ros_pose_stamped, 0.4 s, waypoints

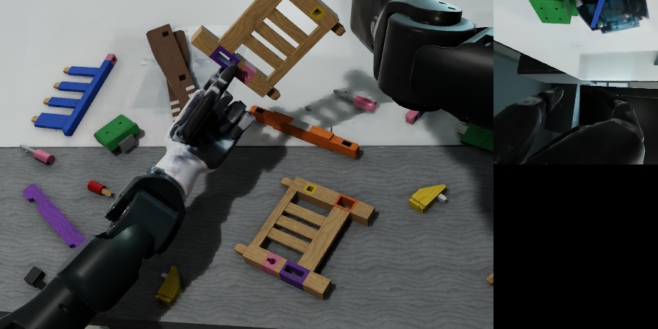R 557 -179 209, 67 -50 -56, 52 84 -13, 30, tips 3 88 173, 5 141 185, -7 91 119, -28 92 121, -46 95 119. L 539 36 170, 39 -54 75, 91 11 -40, 18, tips 14 106 163, 16 150 169, 22 103 108, 41 105 108, 58 110 105. Camera -27 -184 720, 58 25 -77, 16 -97 -19
right_pose: {position: {x: 0.5566, y: -0.1791, z: 0.2088}, orientation: {x: 0.210, y: 0.857, z: -0.183, w: 0.433}}
right_gripper: {position: 0.0304}
right_thumb: {thumb_x: 0.0029, thumb_y: 0.0875, thumb_z: 0.1732}
right_index: {index_x: 0.0048, index_y: 0.1410, index_z: 0.1854}
right_middle: {middle_x: -0.0073, middle_y: 0.0906, middle_z: 0.1191}
right_ring: {ring_x: -0.0275, ring_y: 0.0923, ring_z: 0.1215}
right_little: {little_x: -0.0459, little_y: 0.0950, little_z: 0.1193}
left_pose: {position: {x: 0.5394, y: 0.0360, z: 0.1697}, orientation: {x: 0.053, y: 0.352, z: -0.665, w: 0.657}}
left_gripper: {position: 0.0182}
left_thumb: {thumb_x: 0.0138, thumb_y: 0.1065, thumb_z: 0.1630}
left_index: {index_x: 0.0160, index_y: 0.1502, index_z: 0.1695}
left_middle: {middle_x: 0.0217, middle_y: 0.1028, middle_z: 0.1079}
left_ring: {ring_x: 0.0412, ring_y: 0.1054, ring_z: 0.1084}
left_little: {little_x: 0.0579, little_y: 0.1099, little_z: 0.1046}

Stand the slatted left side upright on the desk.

right_pose: {position: {x: 0.5571, y: -0.1790, z: 0.2091}, orientation: {x: 0.211, y: 0.856, z: -0.184, w: 0.434}}
right_gripper: {position: 0.0349}
right_thumb: {thumb_x: 0.0029, thumb_y: 0.0892, thumb_z: 0.1727}
right_index: {index_x: 0.0048, index_y: 0.1398, index_z: 0.1852}
left_pose: {position: {x: 0.5414, y: 0.0492, z: 0.1683}, orientation: {x: 0.177, y: 0.389, z: -0.595, w: 0.681}}
left_gripper: {position: 0.0000}
left_thumb: {thumb_x: 0.0138, thumb_y: 0.1063, thumb_z: 0.1630}
left_index: {index_x: 0.0160, index_y: 0.1500, index_z: 0.1694}
